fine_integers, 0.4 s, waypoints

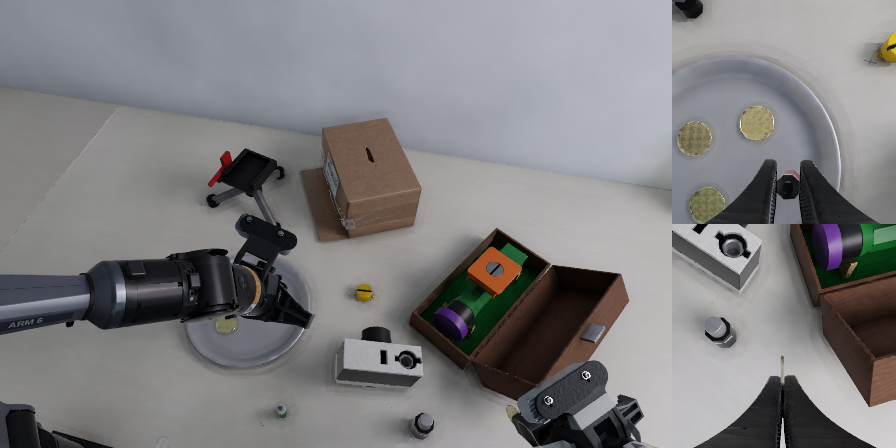R 176 -241 151, 41 39 -83, 70 -72 1, 1. L 279 102 106, 45 -5 -89, -22 -97 -6, 12. Camera 1 -67 688, 58 15 -80, 25 -97 0
17627,-24113,15140,-26054,-10625,-8081,69,27895,10201,10565,-30296,3510,-7339,1199

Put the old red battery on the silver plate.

17629,-24131,15144,-26002,-10664,-7985,0,27036,12463,6853,-30571,2345,-7684,564
